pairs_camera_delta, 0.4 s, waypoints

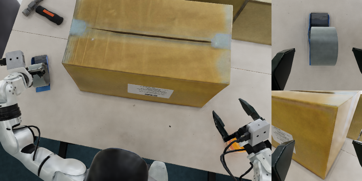R 261 50 686, -43 -82 39, 90 -41 13, 82. L -367 -64 853, -11 -31 95, 98 -20 5, 80. Camera 919, 0 -29 -96

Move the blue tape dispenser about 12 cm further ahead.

done
